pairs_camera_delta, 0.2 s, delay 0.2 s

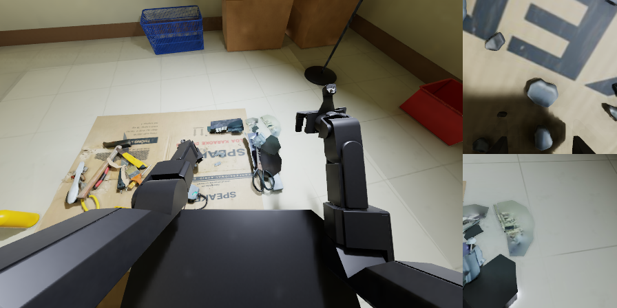R 290 -135 528, 8 -43 90, 99 -7 -12, 99. L -201 53 800, -2 47 88, 86 -45 26, 39. Base. Camera 743, 0 -50 -86

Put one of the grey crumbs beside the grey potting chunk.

R: rotation rx=+0.1 ry=+0.0 rz=+0.0 | L: position x=-2 y=+6 z=+3 rotation rx=+0.0 ry=-0.6 rz=+0.5 grip=+1 | base forward=+0 left=+0 turn_left=+0.0
